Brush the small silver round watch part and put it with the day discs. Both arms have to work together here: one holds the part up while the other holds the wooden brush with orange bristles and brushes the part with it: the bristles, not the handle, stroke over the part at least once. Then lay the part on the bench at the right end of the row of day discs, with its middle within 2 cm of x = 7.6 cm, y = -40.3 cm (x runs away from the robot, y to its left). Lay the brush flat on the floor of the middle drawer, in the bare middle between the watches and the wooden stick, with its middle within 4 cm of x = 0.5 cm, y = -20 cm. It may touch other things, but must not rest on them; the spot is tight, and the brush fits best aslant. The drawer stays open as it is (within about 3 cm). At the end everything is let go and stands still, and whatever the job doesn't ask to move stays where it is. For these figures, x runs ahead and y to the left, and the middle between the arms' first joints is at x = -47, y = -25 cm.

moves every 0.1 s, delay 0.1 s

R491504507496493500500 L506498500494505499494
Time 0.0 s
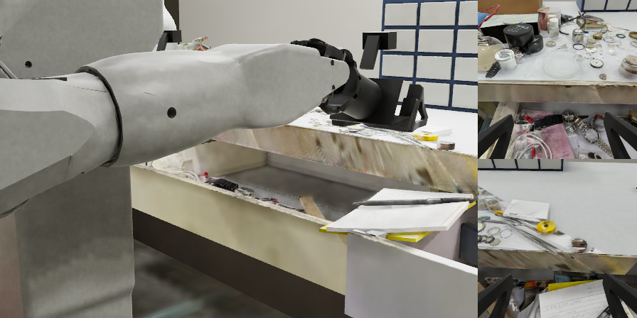C513 R564533475568537563569498427090e446522370 L481533565569536563567500426089e367522454

R481509516492486501500 L511498501487509498494
R477510519490483500490 L513493505487511498490
R480508518490483499491 L513491508490512500494
R479509518490483500491 L513494505491513502490
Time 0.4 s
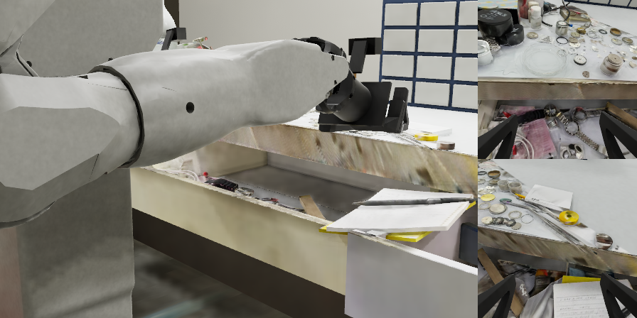C513 R557537481556545570580493440082e452522365 L485532563577544546557485419079e369524461

R479509518490483500500 L511495506492513504493
R480509518490483500492 L510497506493514506490
R480509518490482500495 L511497506493516507494e489498566
R481509517490483499492 L512496507495517506489e485493572
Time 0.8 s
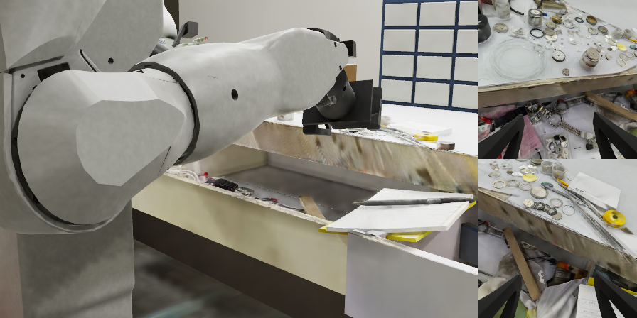C513 R548540489538555575592488462071e467522359 L490531563581553523541476412066e368526478

R482509517490483499495 L514496506496519505492e485488576
R480509517490483500493 L516497507497520503486e487483577
R482509517490483499495 L517497509499521502490e490479578
R484509516491484499492 L518498509500521504484e494475580
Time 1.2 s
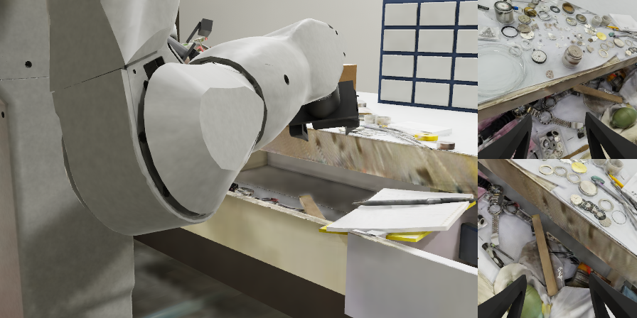C513 R539543496520565573598485487061e484521358 L496530562582557500521471406050e364523502

R483509516491484499495 L518498510501521505489e500471581
R484509516490483499493 L518497511502519508485e506469579
R483508517490483499495 L517497514504517510491e512467575
R487508516490484498493 L514497514504512510494e513471561
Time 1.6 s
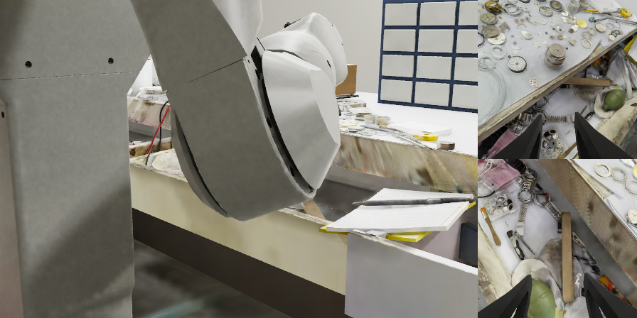C513 R529547503502574567598486512050e502520362 L502531561576562481499471404029e364515525

R486508516491484499495 L511497512504509509500e512474549
R487508516491485499493 L508497512504505507500e508475541
R489508515491485499500 L506496512504503506500
R488507515491485499494 L504497511504502506500
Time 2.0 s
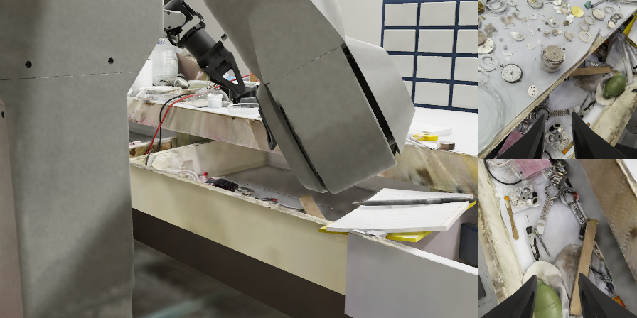C513 R521550510488582557593489534040e518518372 L506531562566571474491473404026e368506543

R488507515491485499500e527495533 L504499509503502506500
R490507515492487499493e522497533 L504496511503501504500
R491506514494490499500 L503495513504500503500
R489504510495491500500 L502497509503500503500e502478522
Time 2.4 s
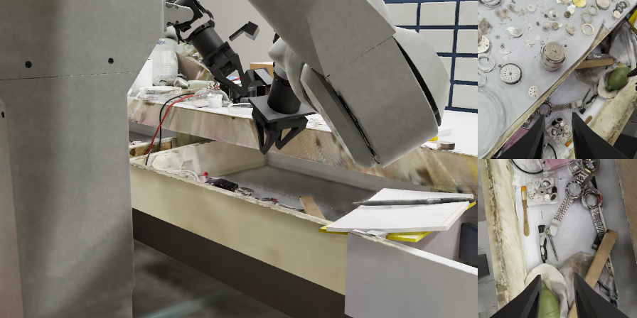C513 R516553515480588543585494552031e528516383 L508532563559576474490475404026e369497554

R496503505497495500500 L501498506e501480518
R499502504498496499500 L502495509
R496506502497496500500e499502509 L503495511503499500500
R494506502496495500500e497503511 L502498506e502487512
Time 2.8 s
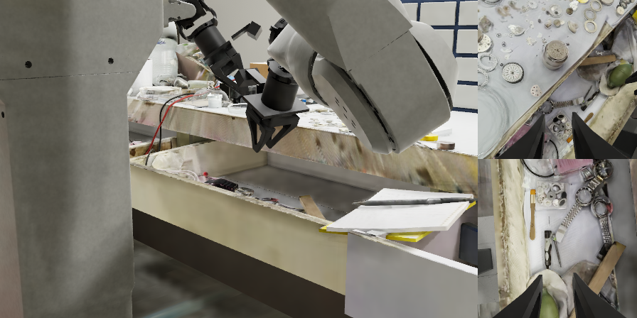C513 R514553518476589538581496559030e532515389 L508532563557578474490476404026e370491560

R492505504497495500500 L502499504501500501500e502483514
R493505503497495501500 L501497507501500501500
R495504503497495500500 L503494512503499501500
R498504502498497500500 L502499502e503485512
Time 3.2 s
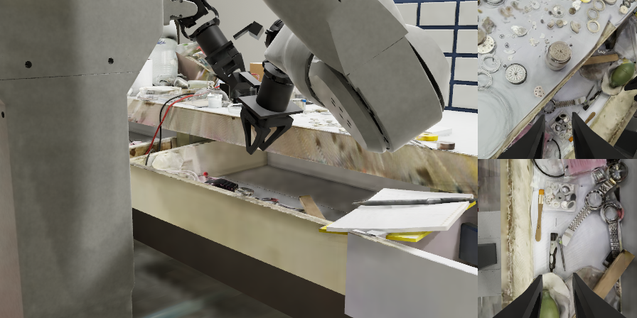C513 R511555519474591533577499564030e532516394 L509532565556579476490477403026e371487563

R499503500e495503502 L500504497e501486510
R499503498e494504499
R498504497 L500497507
R498505496 L499502499
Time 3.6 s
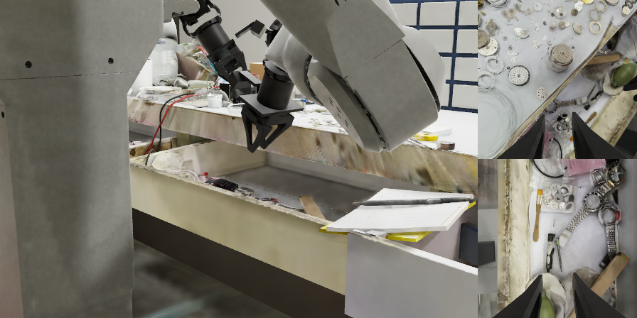C513 R511554521474591532576499565030e532516396 L509531565555580476490478403026e371485565

R498506496 L499504496
R498504497 L500502498
R498503497
hold
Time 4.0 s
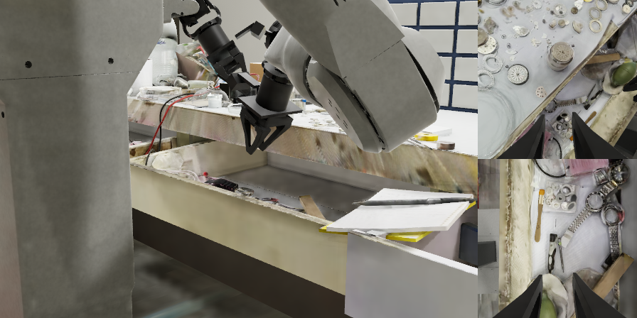C513 R511555520473591531575499566030e532516396 L509532564554580476490477403026e371484565

hold
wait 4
R496509503496501497500 L502500501499499503500
R491519505492502495500 L504500501499497506500
R491516506493502496500 L506500502499496506500
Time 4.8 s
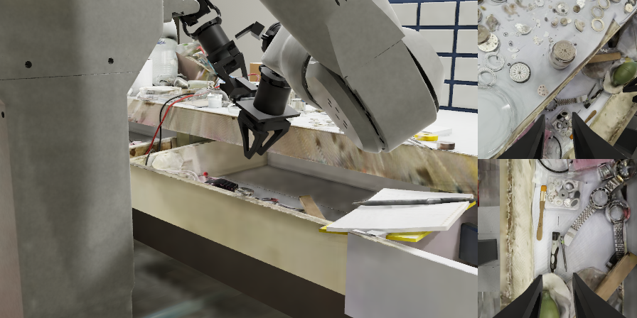C513 R509559519475593527576501565030e531517396 L508533565553582476493476403026e372483566

R493505509498501498500 L509496502499497504500e513477519
R494504506498501499500 L509492507500496503500e513477517
R494508502496501499500e474513508 L509492511501496503500
R495511503496502498500e471514509 L508493509501497504500
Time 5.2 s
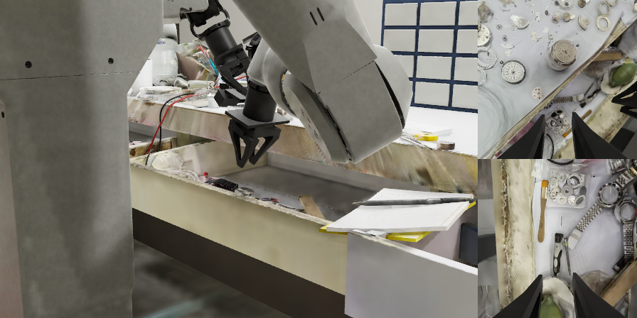C513 R507562521480596522576501564030e524521402 L511534564548584476499473404026e377477572

R489509505497502499500 L507499503501497505500e515480514
R489509504496501499500 L506500501501497506500
R492510504496501498500 L508495504502497505500
R493512505495502497500 L509494506502497505500e519478513
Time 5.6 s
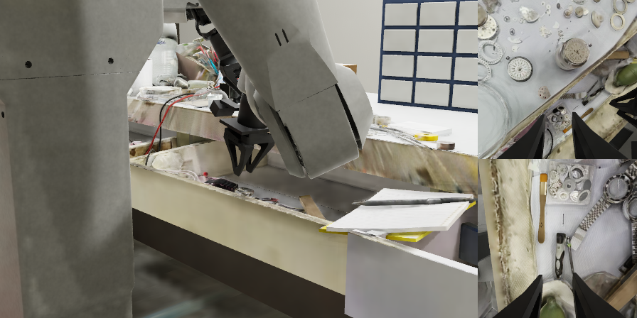C513 R505567522484597517578502563030e515525405 L511536565542588479506474404026e382470576

R491511504495502498500 L509495502502498505500e520477513
R490512506495502498500 L509498502503498506500
R490513505495502498500 L511496503504498506500
R492514506495502497500 L510497501503498506500e525479510
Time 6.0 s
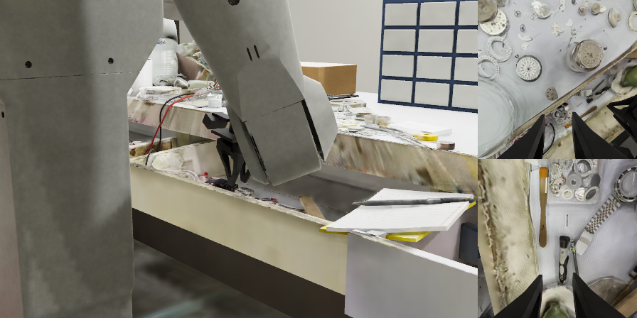C513 R503572523489599509579503561030e507527410 L512538566534593483513478403026e388463580

R490514504494502498500 L509497500503498507500
R489518505494502498500e468506515 L509498502505498507500
R489521505496502498500e465506513 L509498501505499506500
R487515504 L507497498502500503500
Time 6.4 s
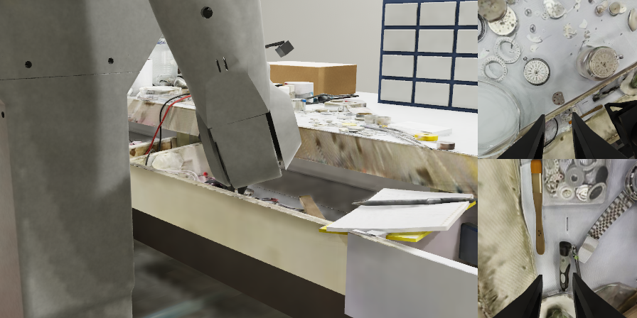C513 R501578525494600502581504558030e498529416 L514539567525596490519485403026e396457583

R488513501 L504499498501500503500
R496514500e471503503 L502502498502499504500
R498514501e465503505 L502501500502499503500
R491513501 L504500497501500502500
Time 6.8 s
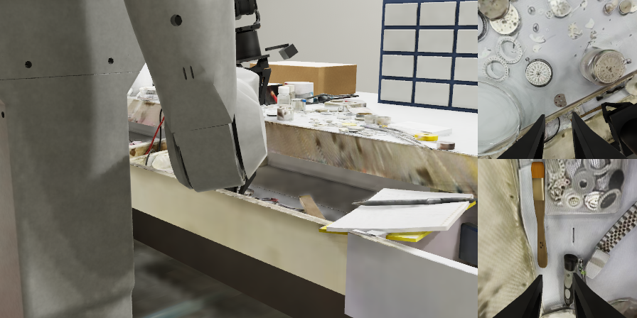C513 R500584525496600501581503558030e489530417 L514540568520598493522489403026e400455584

R484509501 L503500496
R495507501e478500504 L502500498501501502500
R500503501e477500505 L501502498502500505500
R496501501 L502504499504498508500
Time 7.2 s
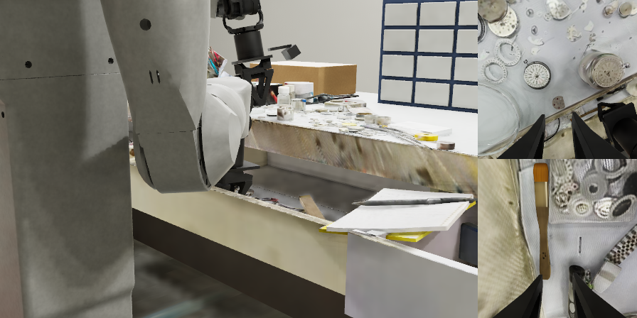C513 R498588525495600501581504558030e481531418 L514540567517598495523491403026e403454584

R492500501 L507501498505498507500
L507501495504499506500
Re489499504 L505501496502500504500
Re489499503 L502501497
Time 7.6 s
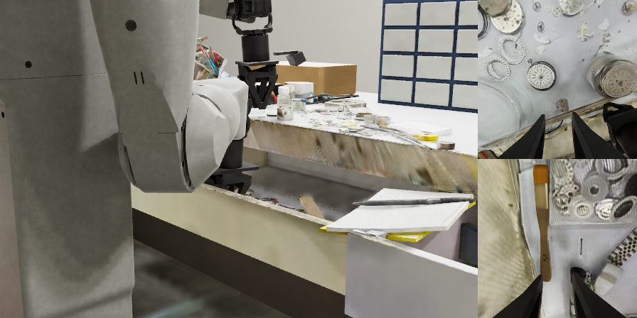C513 R497588525494600501581504558030e477531419 L515542568507600501527499404026e410452585

R497500501 L501500498
R497500500
R502500499
R502500500
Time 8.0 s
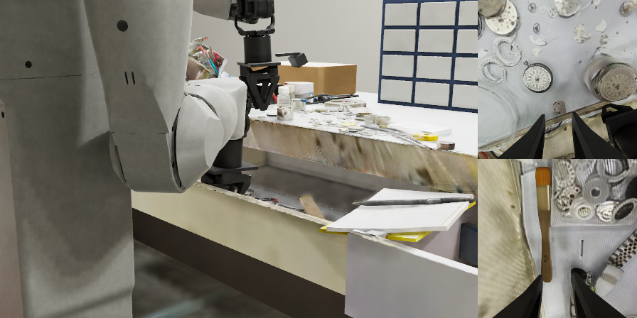C513 R496588525494600501581505558030e475531420 L516542567506600501527499404026e411452585

hold
R498509504
R498509504e504499504 Le500500500
R496514507
R499512505
R502511503
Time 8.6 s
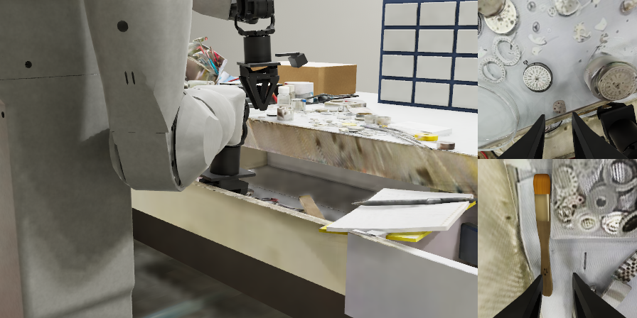C513 R495592527493600500581505558029e475531421 L515542567506600501526499404026e411452585

R503505503500498500500
R507504502
R509504501499497500500
R511503502499497499500
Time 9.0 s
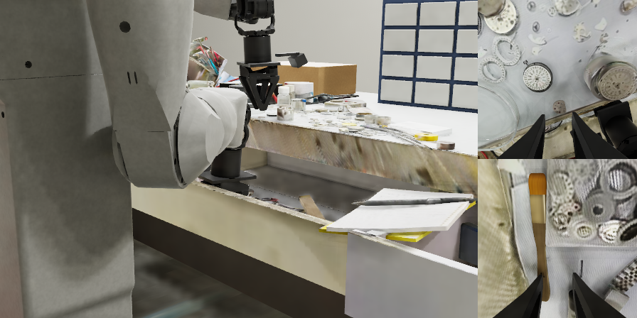C513 R495593528492600500580506560029e475530423 L515542567506600501526499404026e411452585

R511504502499497499500e503499506
R512503502500497499500e503499505
R511503501
R510504500
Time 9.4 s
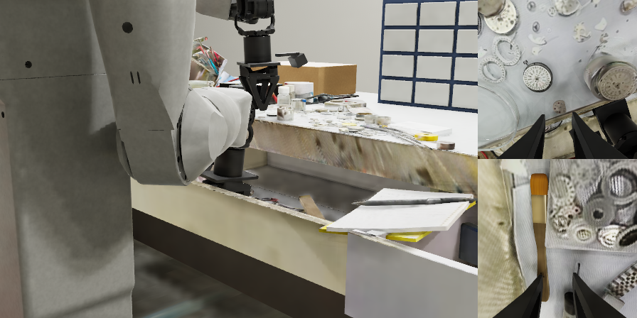C513 R495593529489599499577509563030e476530425 L515542567506600501526499404026e411452585

R510500499
R510496499
R510493499
R506491499
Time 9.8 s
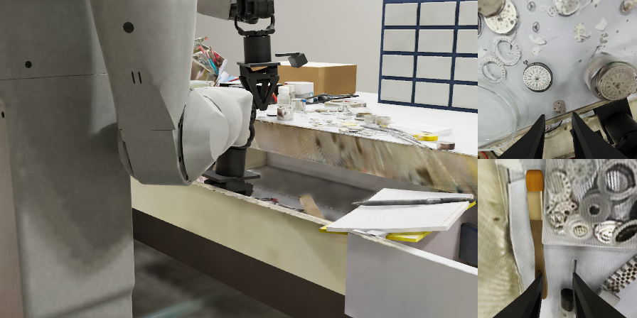C513 R497593529491600499577508563030e476530424 L515542567506600501526499404026e411452585

R500493499
R497495499499500500500
R494498497
R496499498
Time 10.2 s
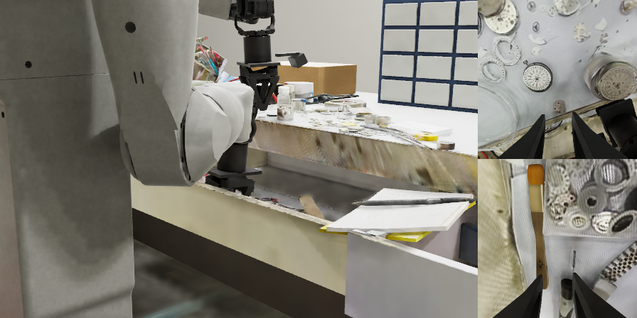C513 R497591528491600498577508563030e477530424 L515542567506600501526499404026e411452585

R497499498
R496499496499500501500
R494499495
R494500496
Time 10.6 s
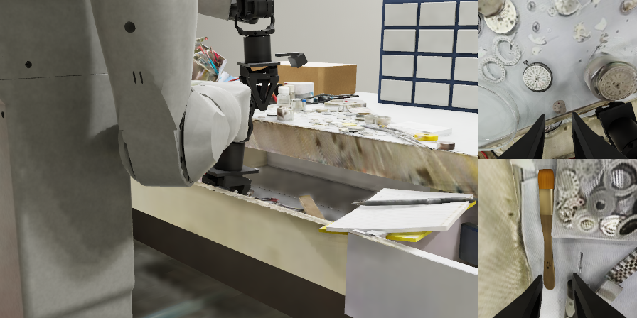C513 R495590527490599497577510563030e477530423 L515542567506600501526499404026e411452585

R497500497
R499500498
hold
hold
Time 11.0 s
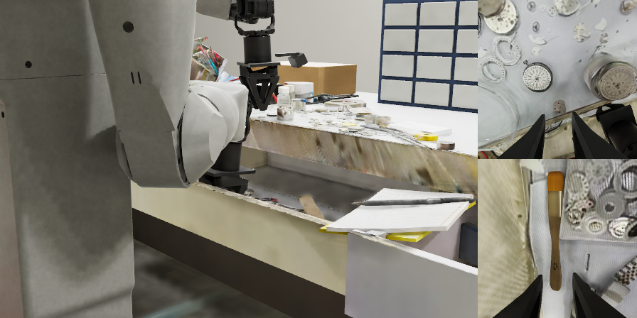C513 R494590527489599497577510563030e476530423 L515542567506600501527499404026e412452584

R499503499 L502503500
R497507498 L504507499
R496510499 L503511498
R496512499 L502513496
R498512500 L500515497
R498508501 L500511499e498513496
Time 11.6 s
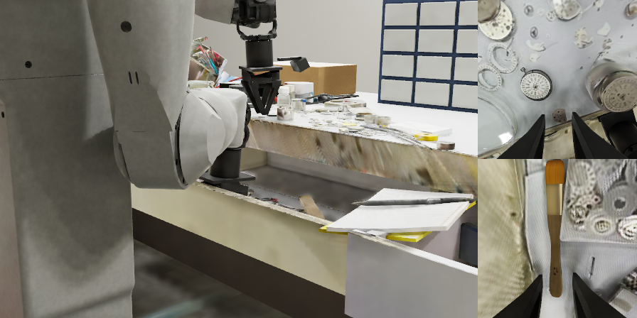C513 R494593526491600497577509563030e475530422 L517545567506600501526500403026e413454584

R498505501 L500508499e498511497
R499504501 L499508497
R499502501 L498508499
R499502501 L498508500
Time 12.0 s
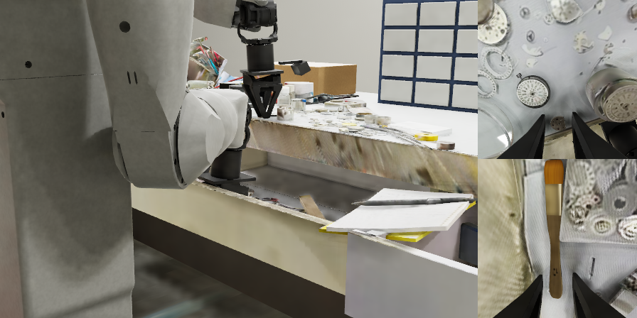C513 R494593526490599497578509562029e475530422 L517546567507600501526499403026e413456583

R499501501 L498507500
R499500501 L497506499
R500500502501497499494 L497505499501500500494
R501500502501495499494 L498505499500500500494
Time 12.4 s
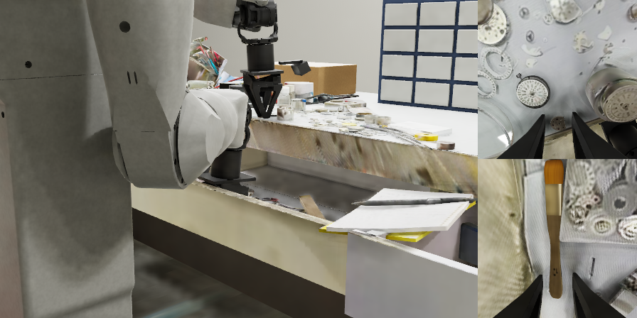C513 R494593526491600497577509563028e475530422 L517546567506600501526499403025e413456583

R501502503501495499488 L498505499500499500488
R504502503501495499489 L498505497499499500488
R503502501500497500490 L498505497499500500491
R501501499500499500493 L498505496499500500492
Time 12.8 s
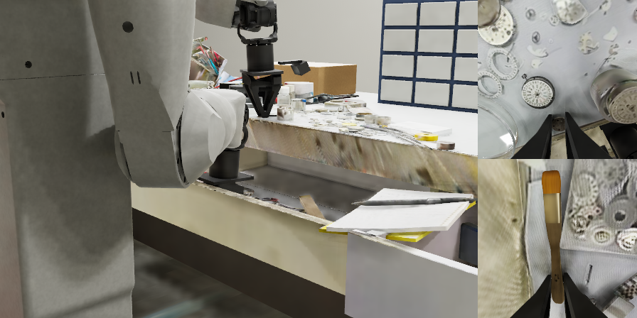C513 R494594527492600498573507568012e476530423 L517546568507600503526501403013e413456583

R501501499500500500493 L498505496499500500495
R501501500500500500495 L498505496499499500495
R502500500500500500495 L498505497499499500504
R501503500500500500504 L498504497
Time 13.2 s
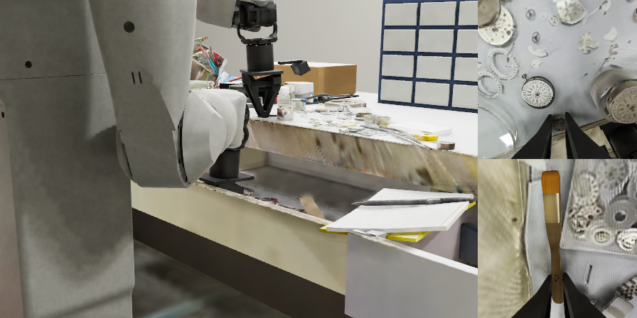C513 R494594527492600498573507568012e476530423 L517546568507600503526501403013e412456583

R501504499 L498504497
R500503499 L498504498
R501502500 L498504498
L498504498
L498503498
R500500500 L500500500
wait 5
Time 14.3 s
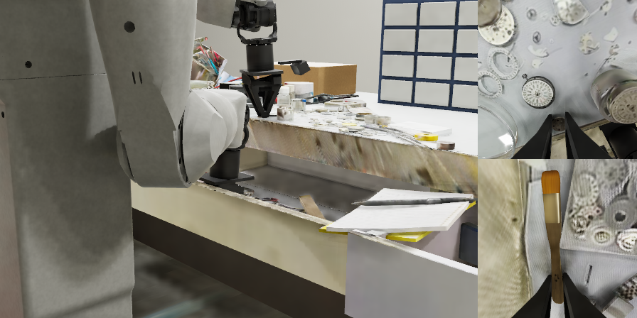C513 R494594527492600498573507568012e476530423 L517546568507600502527500404013e412456583

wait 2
R501492500500500500508 L500488500500501500508
R501484501 L501475501
R502477502 L506463502
R502471506 L514453506503500498500
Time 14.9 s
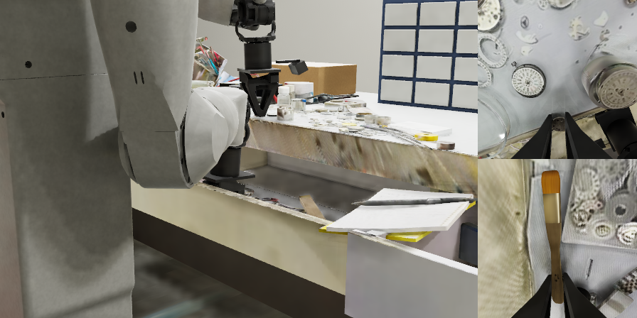C513 R495592526492600497573508568012e477530422 L516544565505600499526498403013e413452584

R509466508502500501500 L516458505503500497500
R516463507504501501500 L514469499502502496500
R513473504503500501500 L508484498501502498500
R517476499505501503500 L504492499501502497500
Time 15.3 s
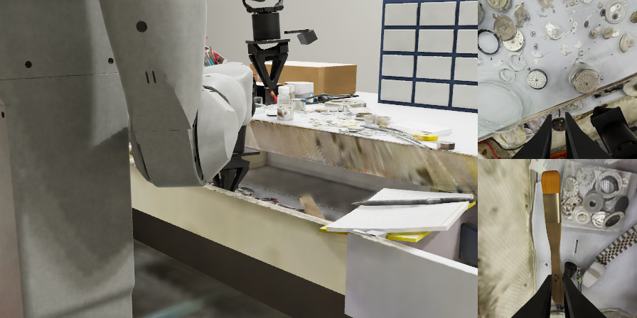C513 R497580528490600500573507568012e481530422 L520530566508600501526499403013e414444586

R519473496507501505500 L505492500501503494500
R523470493508501505500 L506492501502503493500e487511499
R522471492507501504500e518501485 L504494501501503493500e485513499
R519471491507501505500e519500485 L500500500501503494500
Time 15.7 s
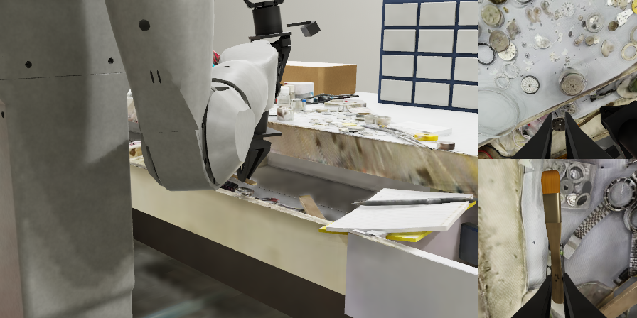C513 R506569527485598510574505567012e485531419 L524527564516599501521498402013e413445586

R523470491507501505500 L499500499500503494500
R517479496505501503500 L501497501500501496500
R513480496505500503500 L504494502501501495500
R512475495506499504500e522497489 L506494501502503494500
